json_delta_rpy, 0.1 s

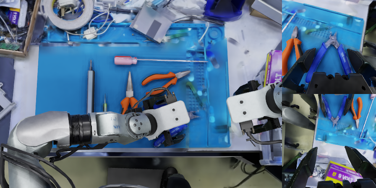R 254 -221 112, -8 32 -94, 97 24 -1, 67. L 247 -94 11, 23 -66 -71, -95 -32 0, 80. Camera 141 5 847, 19 -1 -98, 4 -100 2

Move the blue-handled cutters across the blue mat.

{"right": {"grip": 0.83}, "left": {"position": {"x": 0.2, "y": 0.1, "z": 1.9}, "grip": 1.00}}
